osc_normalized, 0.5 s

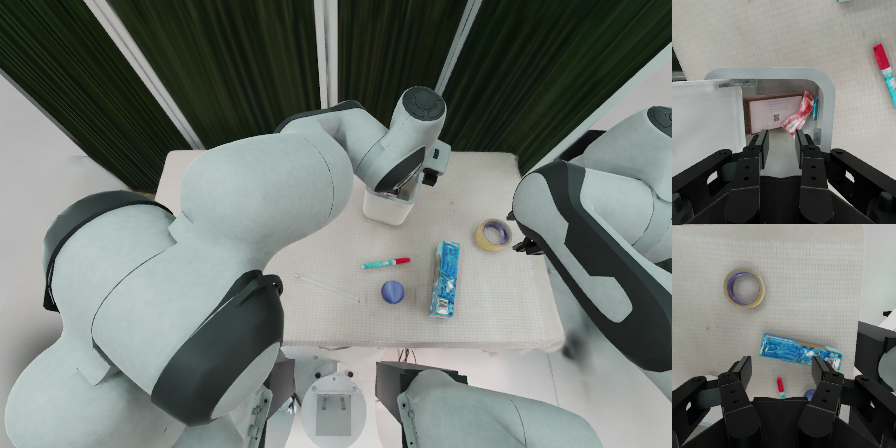R 351 -374 279, 0 0 -100, -100 0 0, 60. L 523 -141 188, 17 -5 -99, -94 28 -17, 27. Camera 109 2 873, 39 1 -92, 3 -100 0

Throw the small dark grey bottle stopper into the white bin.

[0.000, 0.000, 0.000, 0.000, 0.000, 0.000, -0.42, -0.006, 0.004, 0.153, -0.011, 0.028, -0.058, 0.35]
